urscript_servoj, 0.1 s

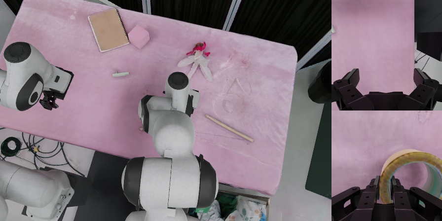R joints 10 10 1 -142 0 153 55, 468 -155 78, 1 0 -100, -100 -2 -1, 15. L joints -1 -40 1 -153 -1 112 46, 331 246 301, -2 -2 -100, -100 1 1, 85. Camera 103 -225 1355, 26 8 -96, 29 -96 0
servoj([0.1821, 0.1772, 0.0124, -2.4818, -0.0016, 2.6635, 0.9647]) # right
rq_move(209) # right
servoj([-0.0187, -0.6940, 0.0094, -2.6676, -0.0103, 1.9589, 0.7964]) # left
rq_move(0) # left

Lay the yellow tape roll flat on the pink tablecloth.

servoj([0.2219, 0.2153, 0.0302, -2.4196, -0.0132, 2.6351, 1.0343]) # right
rq_move(255) # right
